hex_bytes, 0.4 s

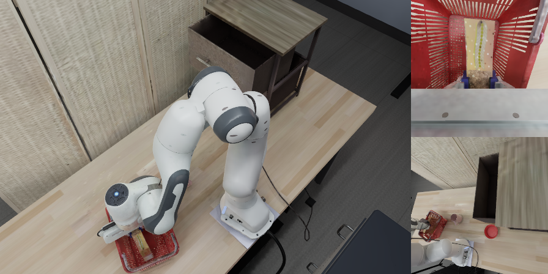R -246 1181 446, 2 100 1, -86 2 -51, 27. Camera 1315, 0 81 59, 100 0 0

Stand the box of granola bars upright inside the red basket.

8057F888E800800800B1D
